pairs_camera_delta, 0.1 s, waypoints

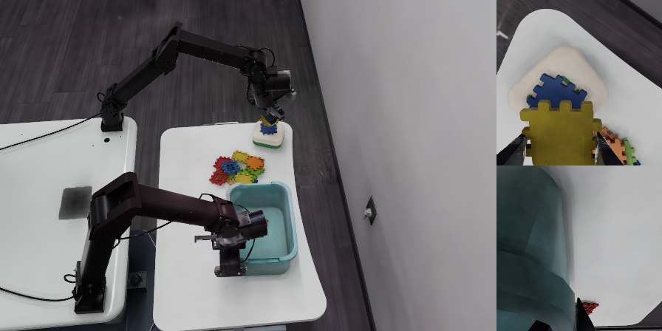R -51 198 1211, -3 26 96, -100 3 -4, 14. L 67 -153 1471, 19 52 83, 54 65 -53, 50. Camera 1184, 0 -62 -79

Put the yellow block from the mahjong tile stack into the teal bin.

R: position x=+0 y=+2 z=+1 rotation rx=-0.6 ry=+0.0 rz=+0.2 grip=-4 | L: position x=-4 y=-12 z=-27 rotation rx=-5.4 ry=-2.3 rz=+2.4 grip=-5
